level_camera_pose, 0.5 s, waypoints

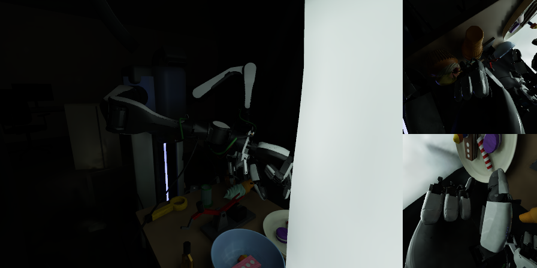R 211 299 473, 28 95 16, -93 23 28, 36, tips 49 101 62, 50 40 68, 27 74 -2, 39 71 -18, 48 69 -36. L 133 378 721, -51 86 -7, -16 -17 -97, 78, tips 29 -132 64, 35 -24 75, 25 -74 9, 40 -72 -4, 57 -69 -15. Camera 411, 0 25 97, 100 0 0
R553575368528595516407523528036t500500500i500500500m500500500r500500500l500500500 L533594430449586493484483403078t500500500i500500500m500500500r500500500l500500500

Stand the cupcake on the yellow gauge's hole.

R535569369529593521409520537042 L533596430448585493484483403026t502512501i501493499
